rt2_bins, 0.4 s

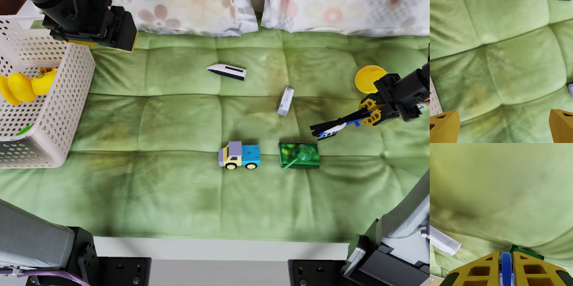R 327 -317 55, 8 45 -89, -90 -35 -26, 6. L 334 190 243, 40 -18 -90, -28 -96 7, 63. Camera -76 1 547, 56 2 -83, 2 -100 -1

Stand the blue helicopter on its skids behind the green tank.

0 103 97 121 123 156 101 252 128 128 128 128 128 128 80
